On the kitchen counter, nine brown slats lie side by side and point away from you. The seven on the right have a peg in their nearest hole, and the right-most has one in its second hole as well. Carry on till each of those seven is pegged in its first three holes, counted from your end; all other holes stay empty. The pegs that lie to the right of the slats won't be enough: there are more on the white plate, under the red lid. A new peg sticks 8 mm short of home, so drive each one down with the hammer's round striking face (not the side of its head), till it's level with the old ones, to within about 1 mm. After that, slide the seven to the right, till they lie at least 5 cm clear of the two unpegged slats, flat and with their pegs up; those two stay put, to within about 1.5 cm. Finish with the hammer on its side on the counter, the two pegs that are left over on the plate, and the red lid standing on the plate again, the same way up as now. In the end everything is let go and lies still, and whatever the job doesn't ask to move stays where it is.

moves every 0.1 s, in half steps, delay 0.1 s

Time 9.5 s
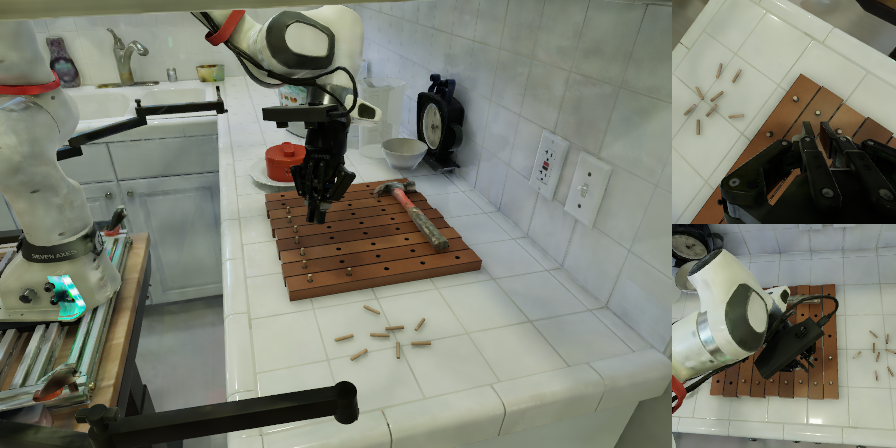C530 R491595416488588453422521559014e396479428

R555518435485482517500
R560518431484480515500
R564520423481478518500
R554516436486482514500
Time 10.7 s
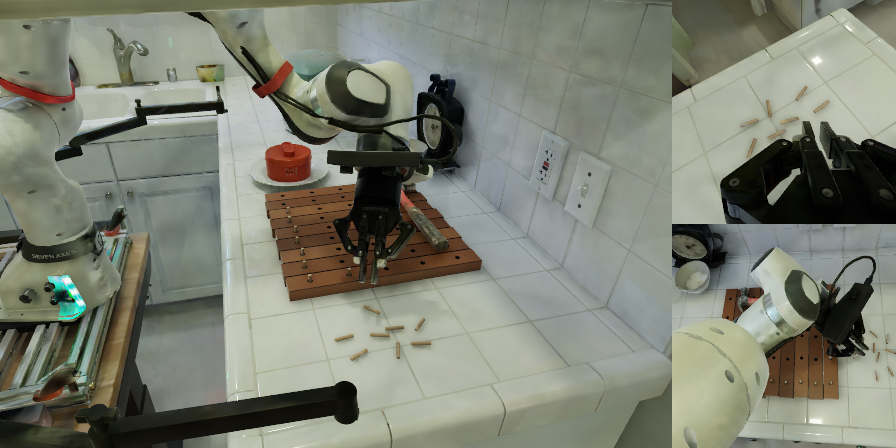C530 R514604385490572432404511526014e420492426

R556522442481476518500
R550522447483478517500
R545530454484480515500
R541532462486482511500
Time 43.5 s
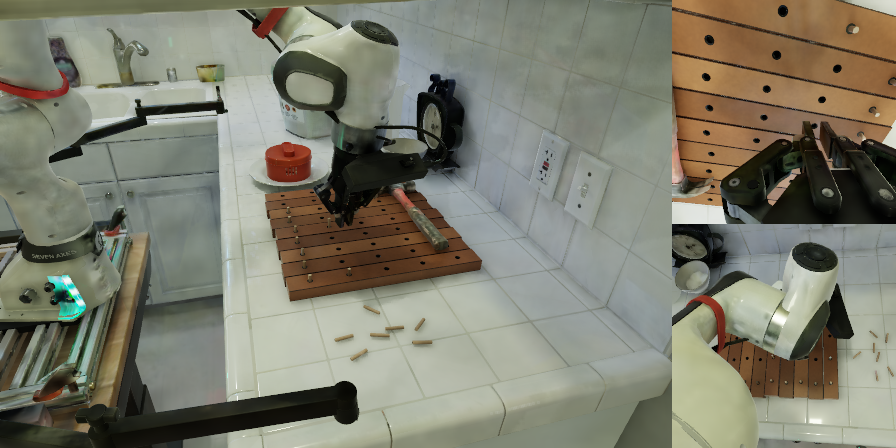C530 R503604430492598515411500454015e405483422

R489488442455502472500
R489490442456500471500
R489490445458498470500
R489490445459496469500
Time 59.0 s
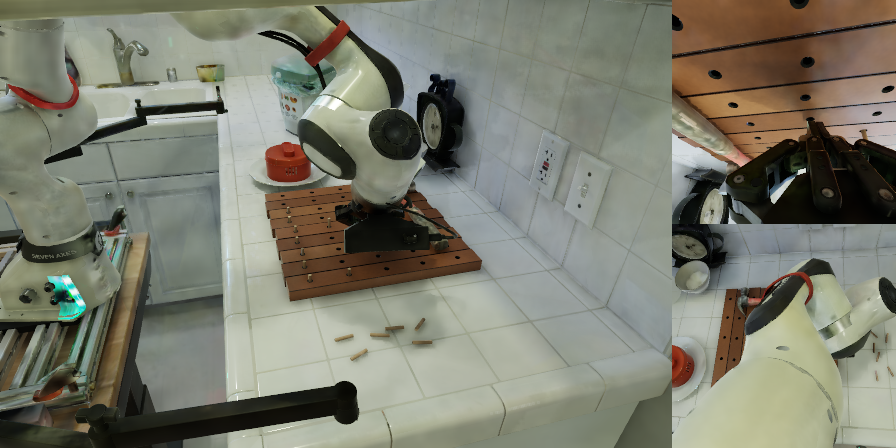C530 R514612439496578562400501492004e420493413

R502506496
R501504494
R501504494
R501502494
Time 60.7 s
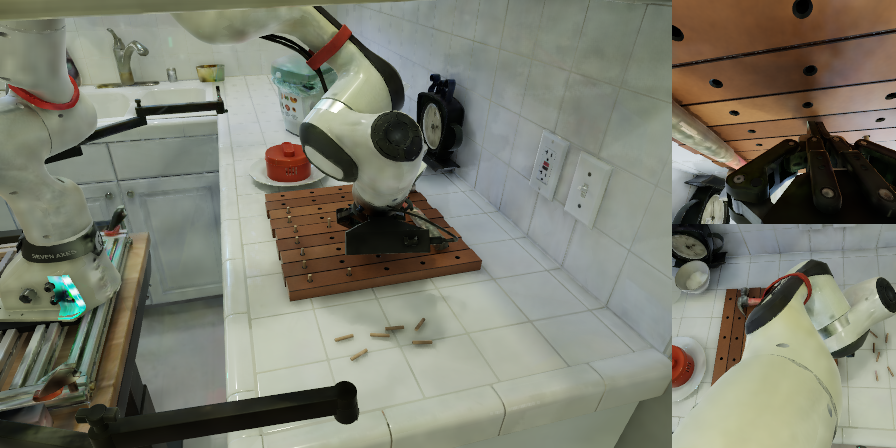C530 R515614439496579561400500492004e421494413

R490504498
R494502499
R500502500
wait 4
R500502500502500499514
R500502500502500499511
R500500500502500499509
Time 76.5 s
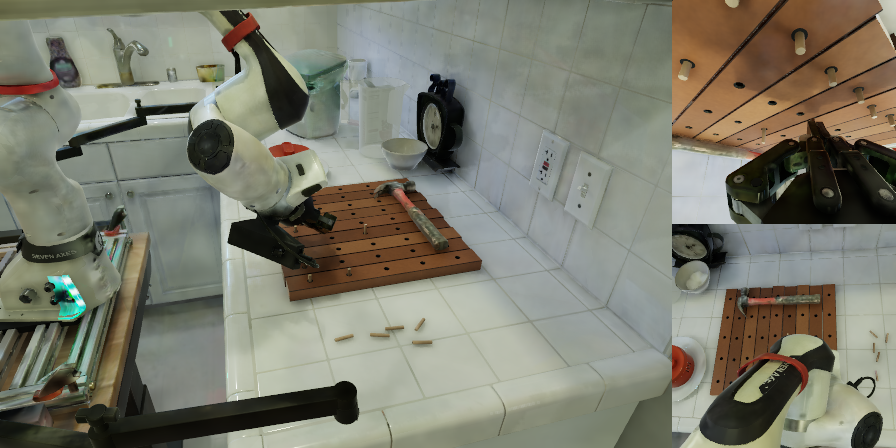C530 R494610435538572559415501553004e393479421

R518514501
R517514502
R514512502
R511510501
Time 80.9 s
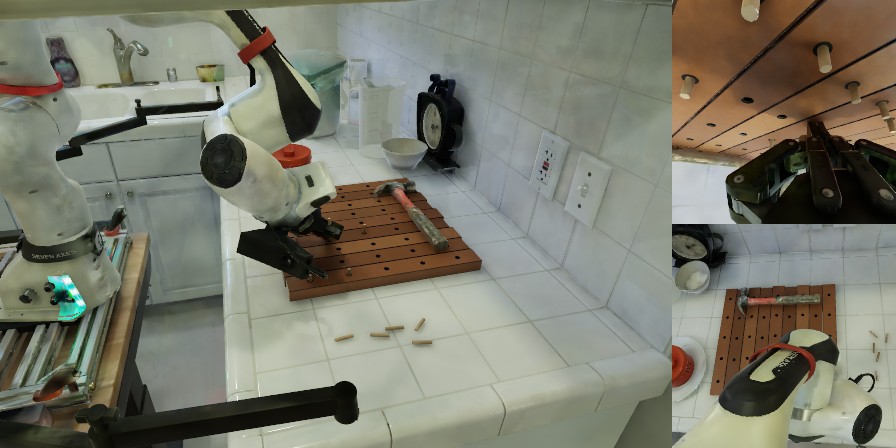C530 R497614435537572559415501553004e400481422

R506496501
R510494500
R508496501
R507496502
R507496502
R507496502
R507496502
R507496502
R507496502
R506496501
R504496499
R502496499
R500496497
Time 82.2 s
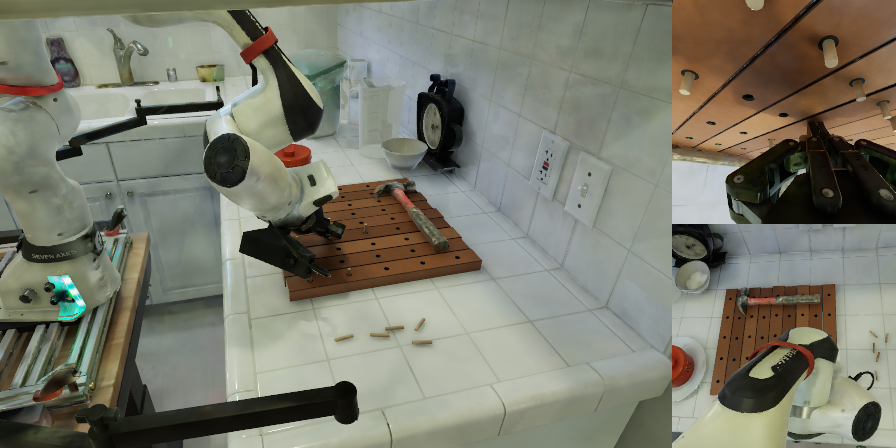C530 R497614436537572559415501552004e400481422

R500496497
R500496497
R500496497
R500496497
R500496497
R499496498
R499496498
R499496498
R499496498
R499496498501500502514
R497496500500500500511
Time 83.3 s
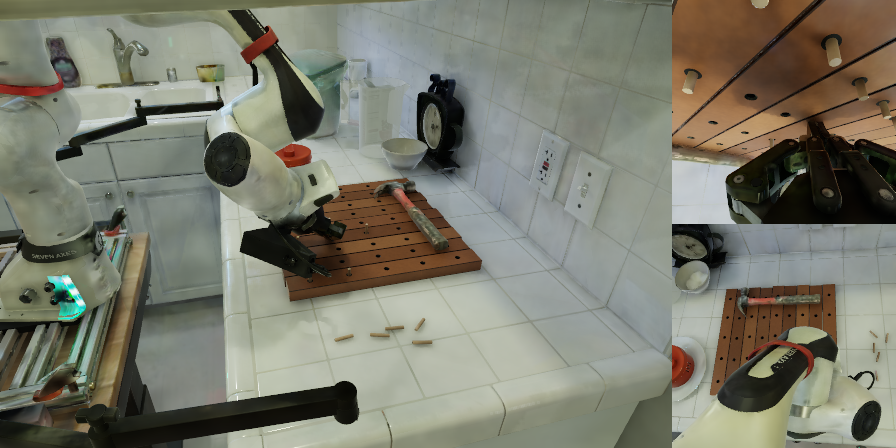C530 R498614435537572559415501552004e400481422

R497496500500500500509
R496498501
R494484502
R494472502
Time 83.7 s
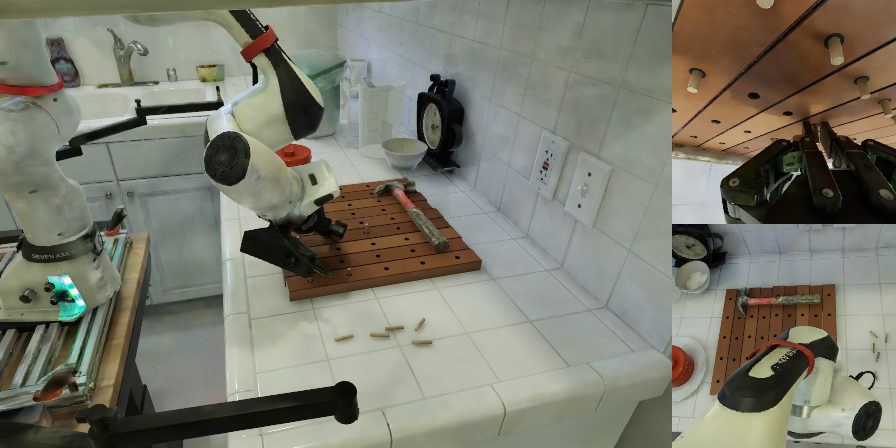C530 R498614435538572559415501553015e399481422

R494446502
R493424503
R490438503518532529500
R487458503535566556500
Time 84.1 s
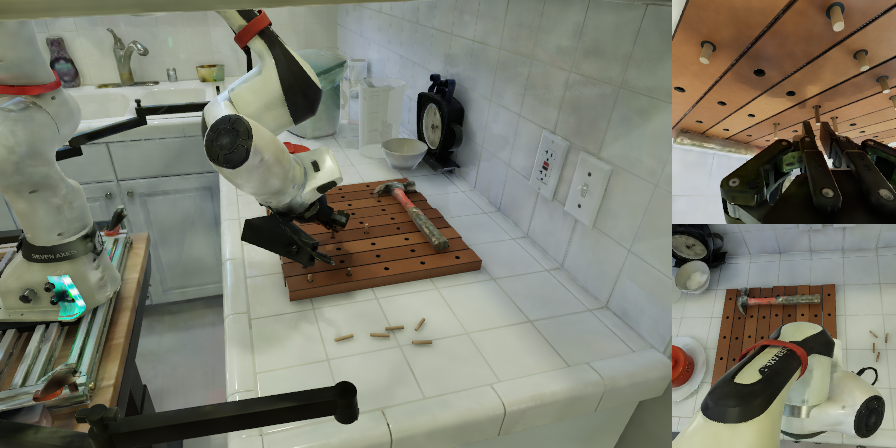C530 R499607435538572558416499555015e395479422

R481484502546588573500
R480502503537570562500
R481510502541574567500
R484510503545586575500
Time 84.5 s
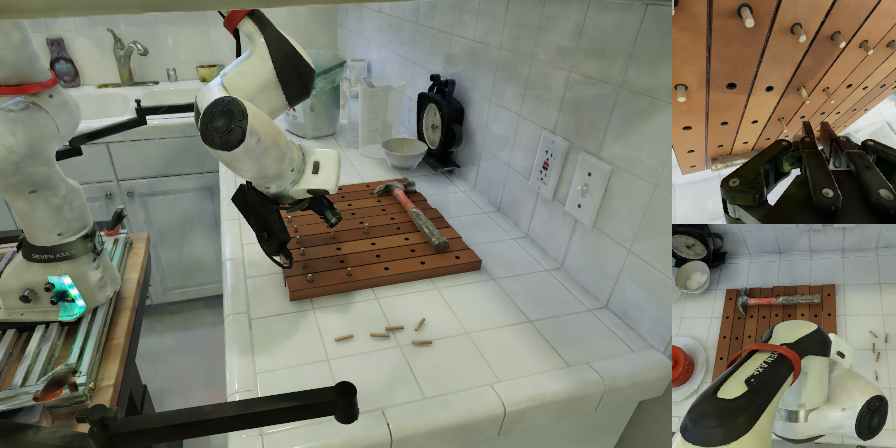C530 R499602435538572558447465577015e391478421

R487508503549594584500
R487508503539572564500
R487508503539576568500
R487508503545586575500
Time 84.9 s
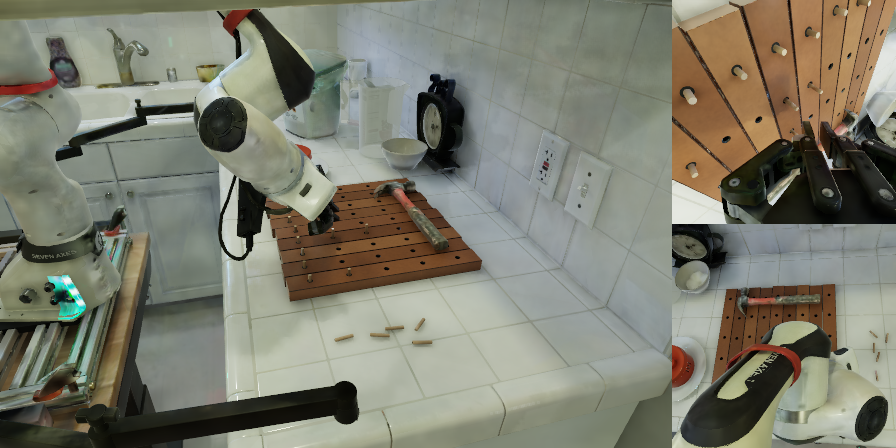C530 R499602435537572559500437578015e391478421

R487508503549596584500
R487508503537574565500
R487508503539578568500
R487506503543584573500
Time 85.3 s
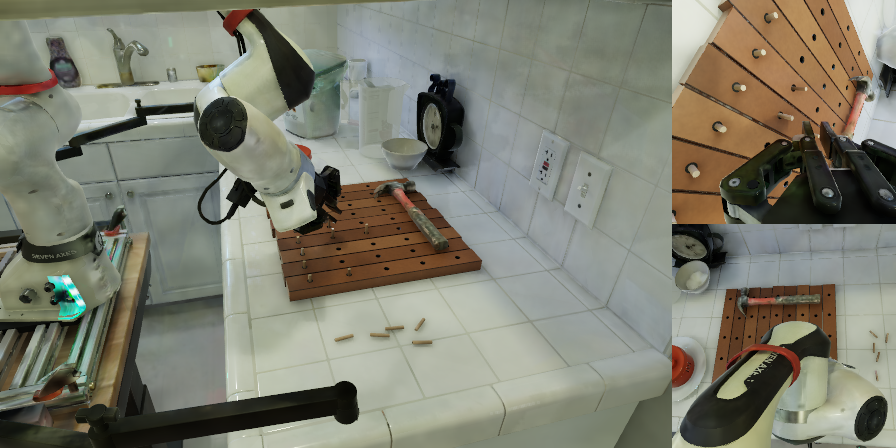C530 R500602435537572559548431554015e391478421

R487506503535568559500
R484506503540574566500
R484506503543582573500
R484506503535566559500
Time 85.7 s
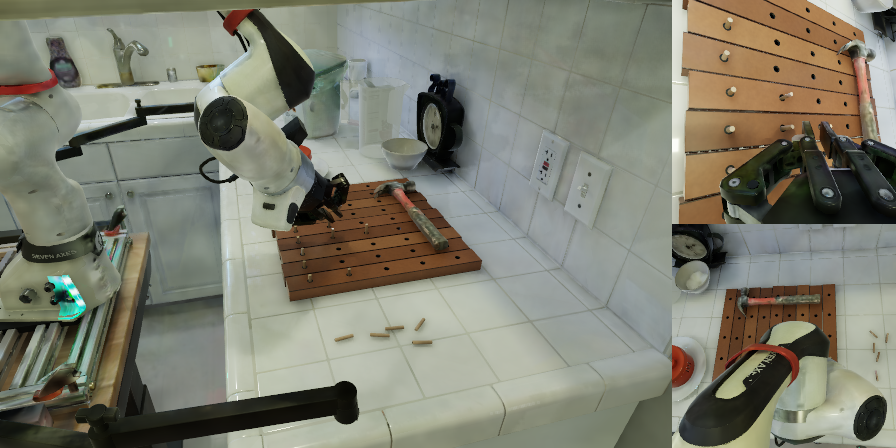C530 R500603434537572559585449509015e391478421

R484506505540574566500
R488506492532562546500
R491506479524552530500
R498498456517548515500
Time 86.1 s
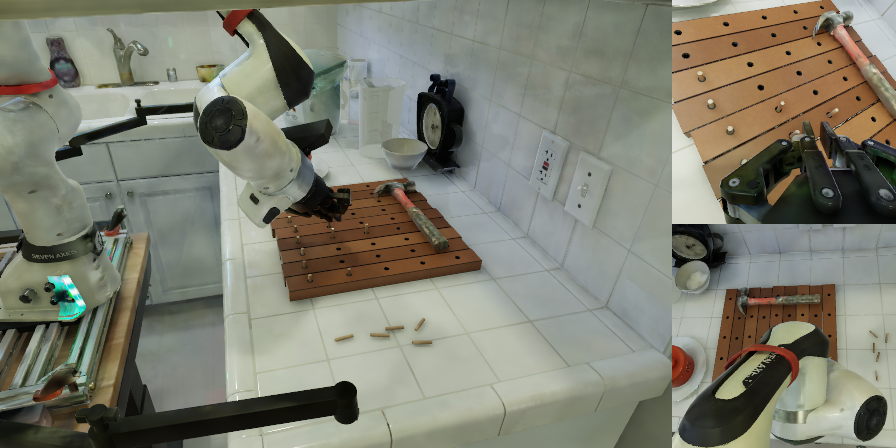C530 R500603434537572559593474474015e391478421

R504488441518550506500
R508488427517552502500
R510490417517554499500
R511496414516554500500
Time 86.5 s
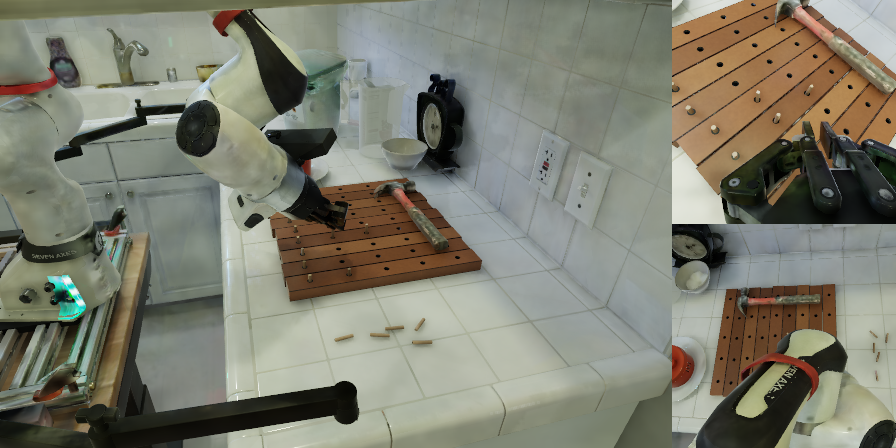C530 R502602423549570552583482447015e389478420

R512500413516554500500
R514502415516554500500
R515504413516554500500
R517506412516554500500
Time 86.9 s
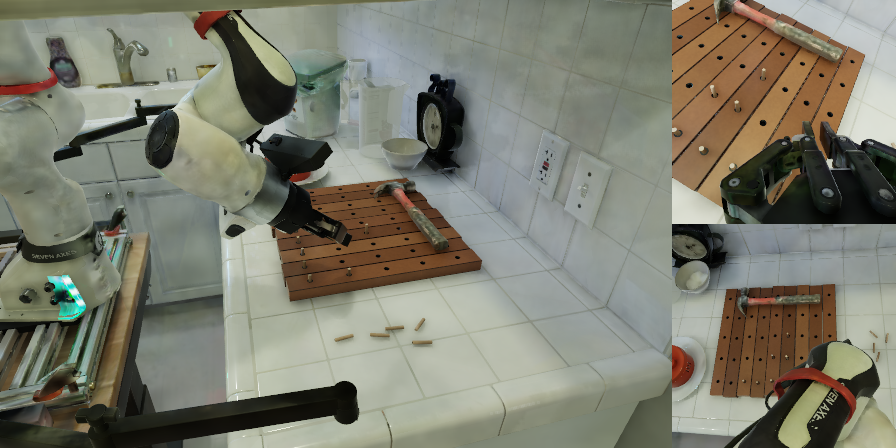C530 R504601409562566541565485426015e389478419

R520508410514554499500
R526510407514556499500
R530512404513554500500
R532524402513554500500
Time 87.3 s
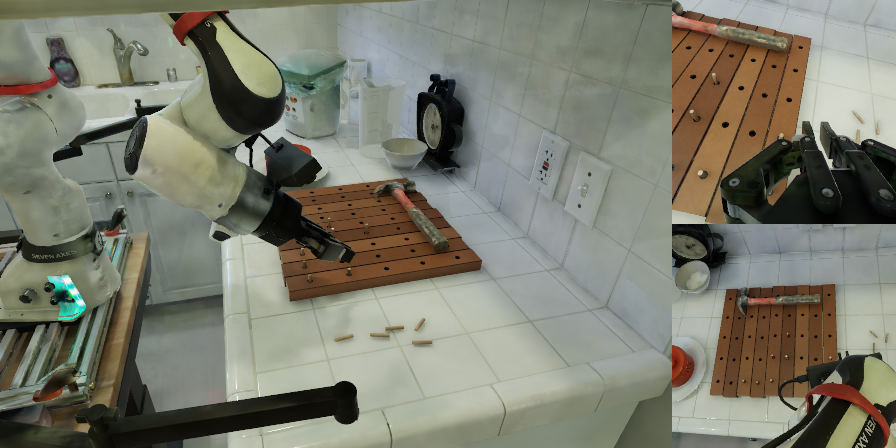C530 R506599396573563527542491410015e389478418

R532534400513554500500
R525534426508538501500
R524548434507536502500
R524556437504540502500
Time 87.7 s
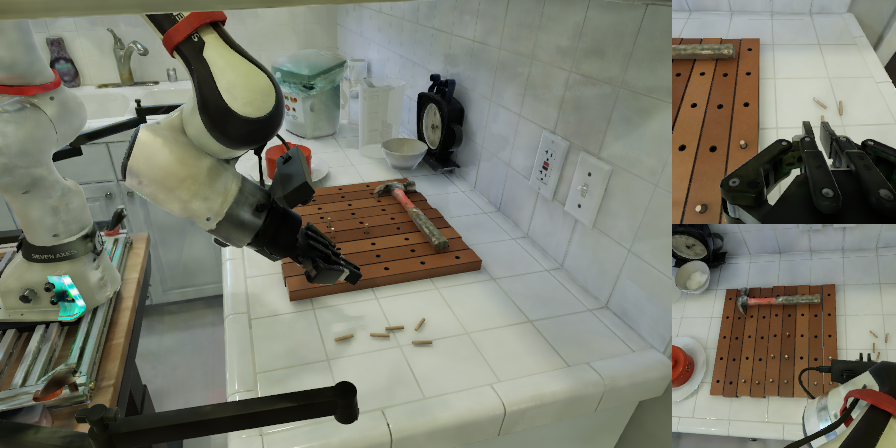C530 R508600385578561514520497402015e393479418

R521550450501532502500
R517558458500526503500
R516558462500522503500
R513550469498518501500
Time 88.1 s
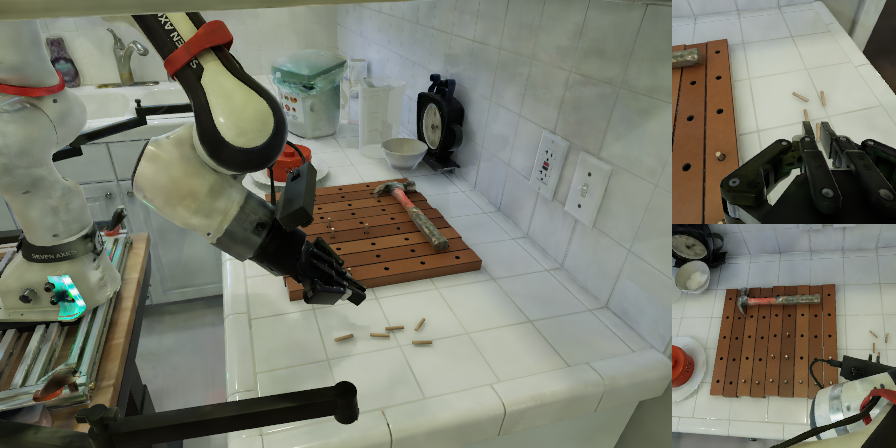C530 R510606378579561503502502400015e400481417

R516546475496512501500
R521542481496506501500
R523536484496502501500
R526534487
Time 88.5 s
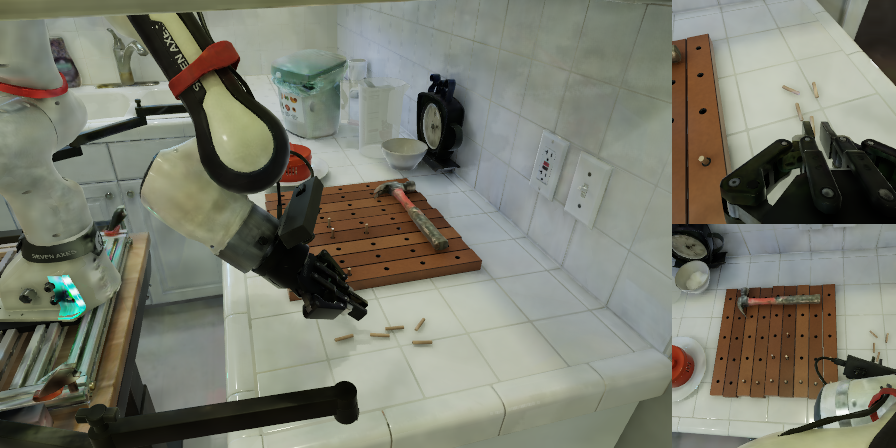C530 R511611376579562498496503400015e405483417

R525532490
R524532491
R523532494
R522530495
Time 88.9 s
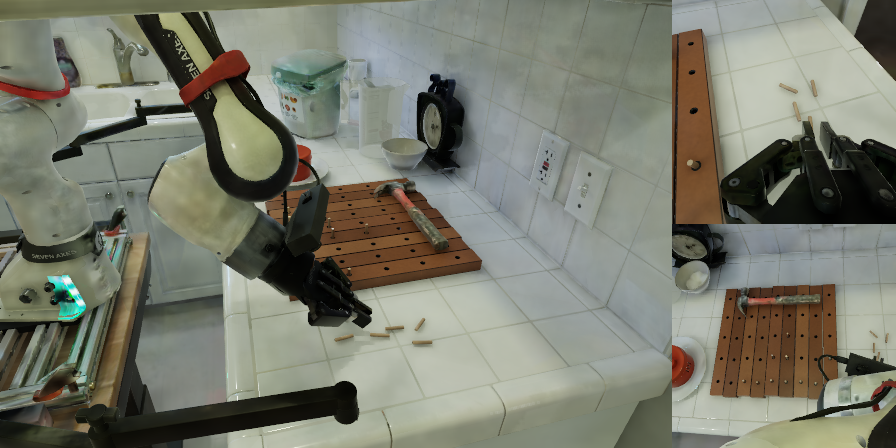C530 R512613375578562498495503400015e407484417

R520524497
R517520496
R516516497
R513514497495500497500
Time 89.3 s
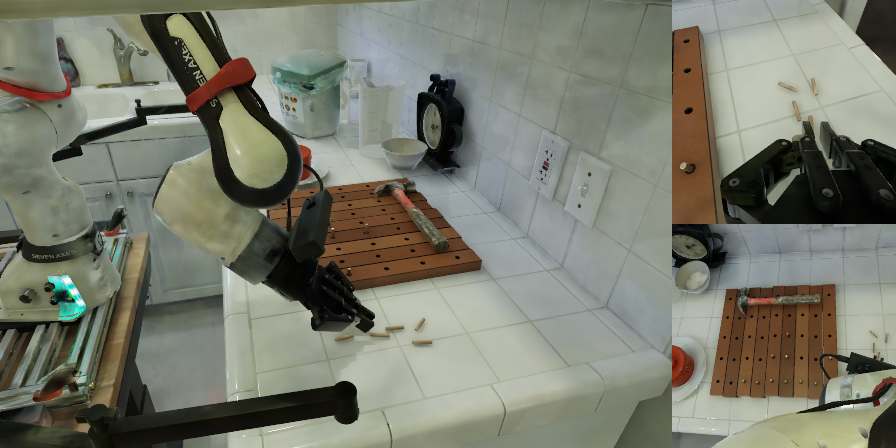C530 R514615375578563498495503400015e410486417

R513512497
R512512498
R510512497
R506510495
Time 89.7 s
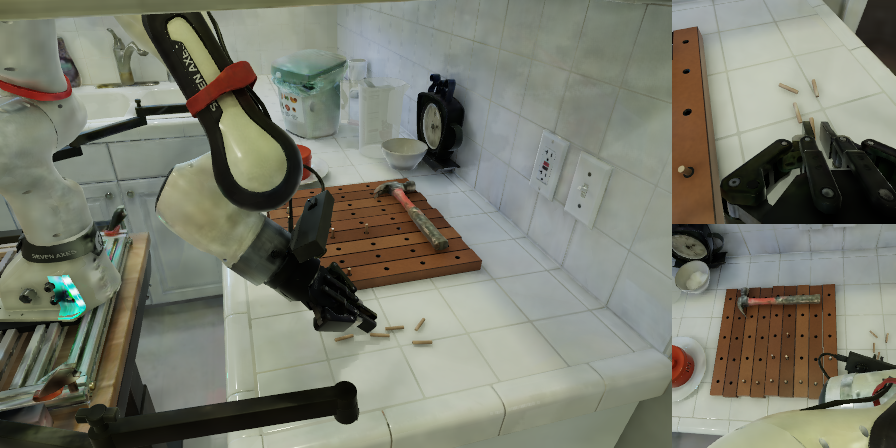C530 R515616375579562497495502400015e411486417

R503506495
hold
hold
R498496501
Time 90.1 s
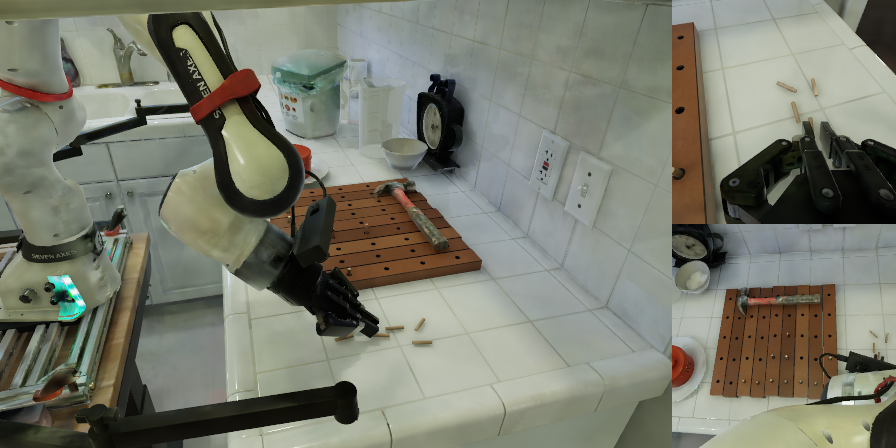C530 R515617374579562496495500400015e413487417

R500496503
R498496501
R498496501
R498496501
R498496501
R498496501
R498496501
R501502502
R506506501
R508508501
R510514500
R511518501
R510522500
R510524500
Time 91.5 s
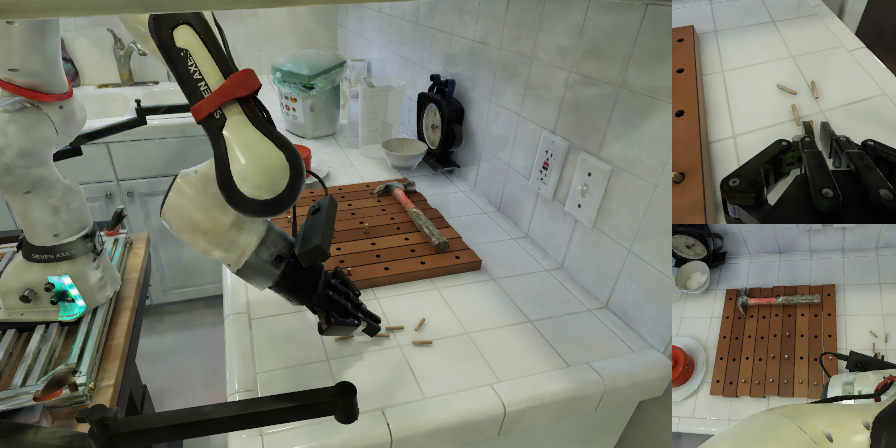C530 R516617375579561496495501400015e413487417

R507520499
R507518499
R507514499
R507512499
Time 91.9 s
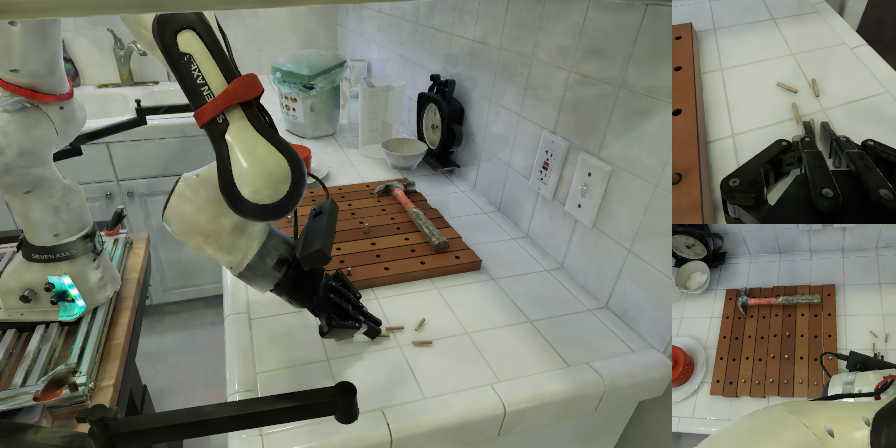C530 R516619375579561496495501400015e414488417

R506512501
R506512501
R503510500
R503506500
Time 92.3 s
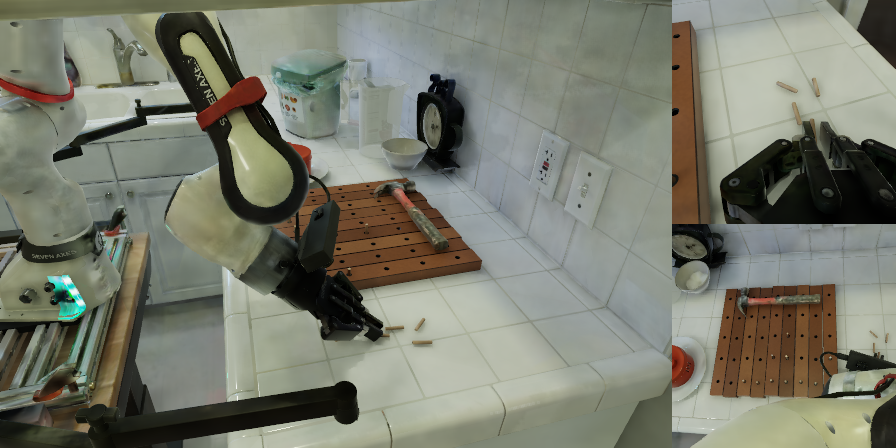C530 R517620375579561496495501400015e415489417

hold
hold
hold
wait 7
R497502500501500502485
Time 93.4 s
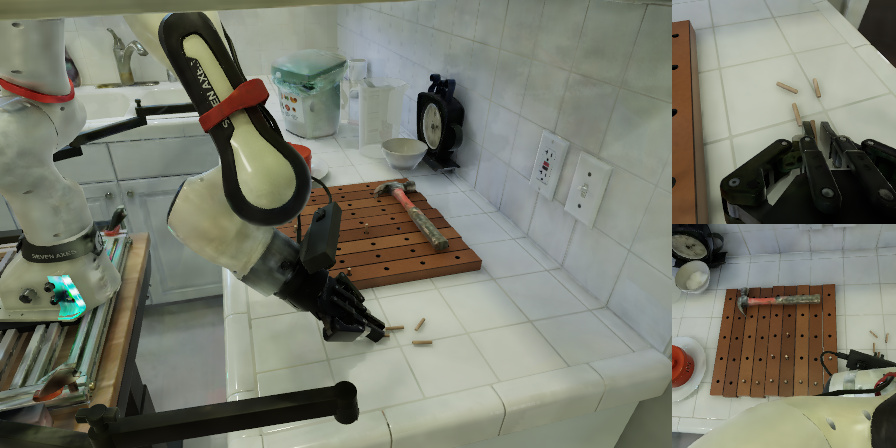C530 R518620374579561496495501400015e416489417

R497502500501500502486
R497502500501500502489
hold
R496500501
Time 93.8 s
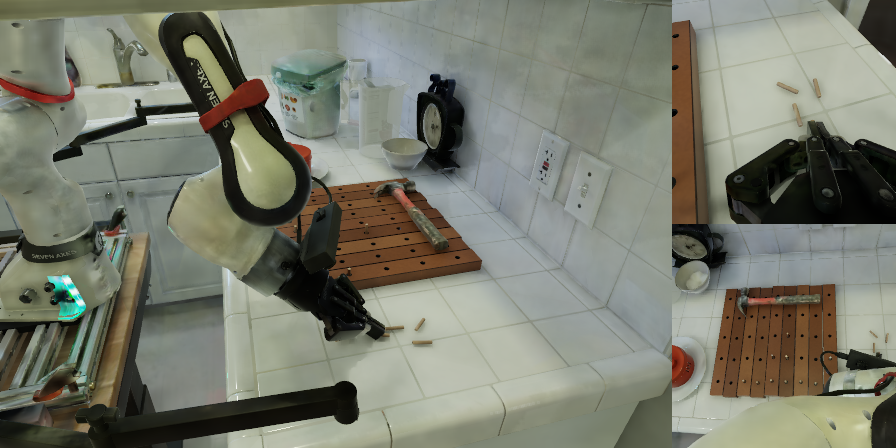C530 R518620375579561497495501400004e415489417

R496500501
R496488501
R496478501
R494450505498490504497
R495422509498482507497
R495398519495470509497
R497382525493462511497
R495396535489458512497
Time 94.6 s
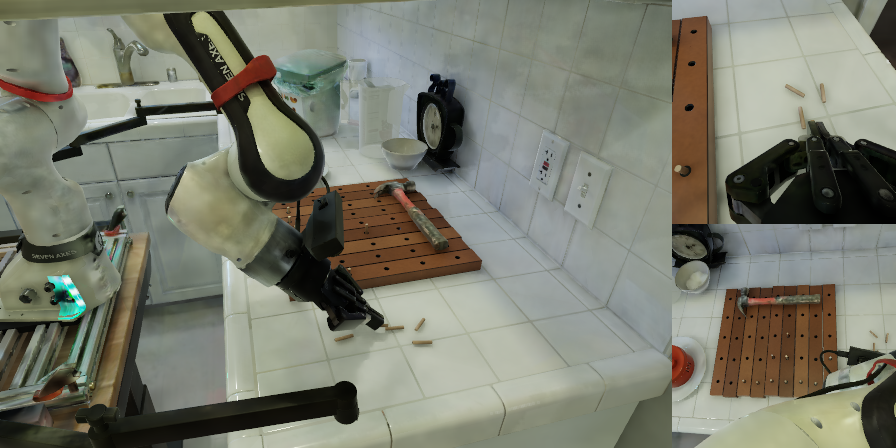C530 R517614376575566504507498400004e411487417

R488418543486458514497
R483448549483458517497
R480468552482458519497
R482478551479460519497
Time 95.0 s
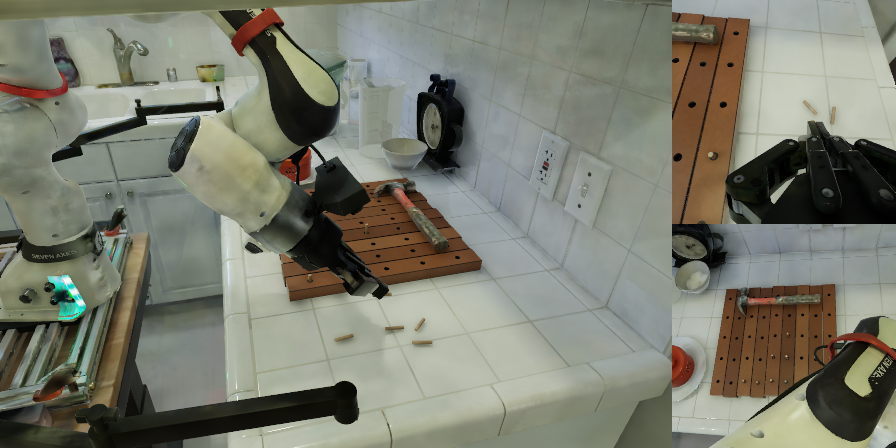C530 R518604381567573515530492405004e404483418

R483482552477462519497
R486480553475462520497
R485480555472462520497
R485478555472464520497
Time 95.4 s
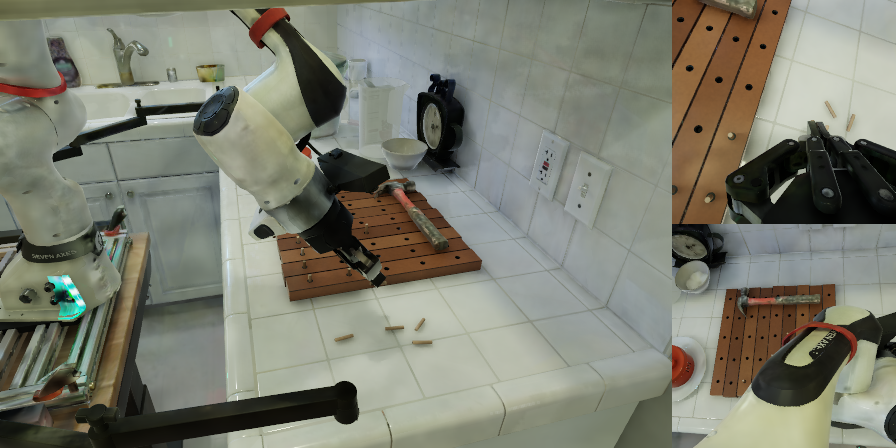C530 R517604387554582518551484416004e402482419

R484478554471464518497
R484480554469466519497
R483480552469466519497
R482482551468468518497
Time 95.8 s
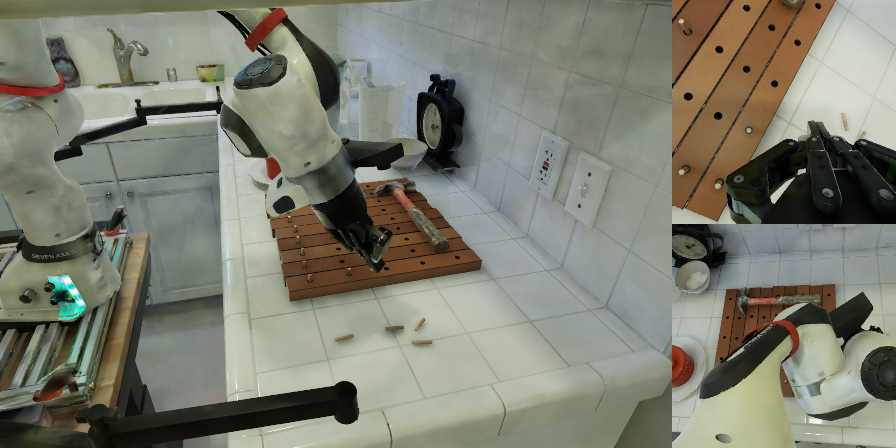C530 R518603394543589514567479429004e401481420

R480484549468468518497
R478484549467468519497
R476486547468468521497
R474486547468470523497
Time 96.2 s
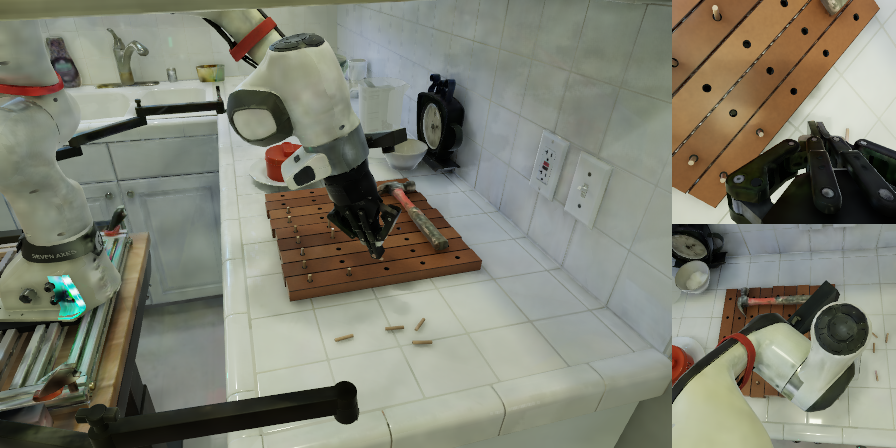C530 R518602403532595502582473450004e400481422

R475484543468470523497
R480480539465472523497
R484480538462472523497
R484480538461472521497
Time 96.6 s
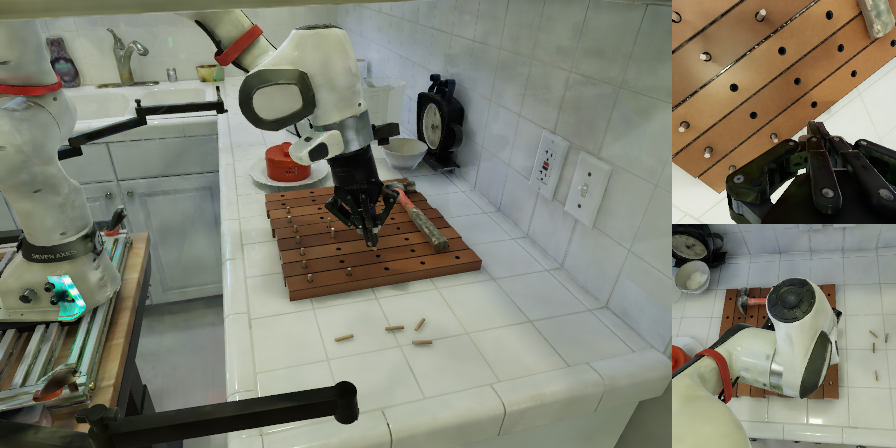C530 R516602411523597490592475470004e400481424

R487482538459472523497
R489484537458472521497
R492486535458472521497
R494490533455474521497
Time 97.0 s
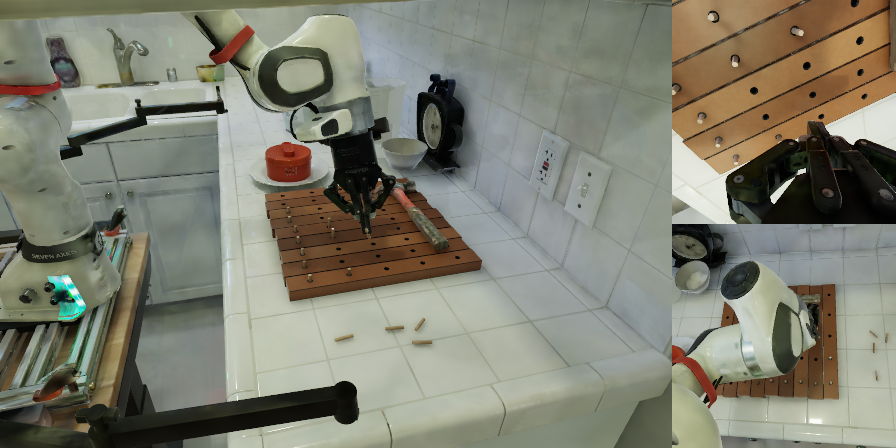C530 R514601419518595475597480491004e400481427

R496492534455474521497
R499492534454474519497
R501492533453474518497
R503502526456476515497
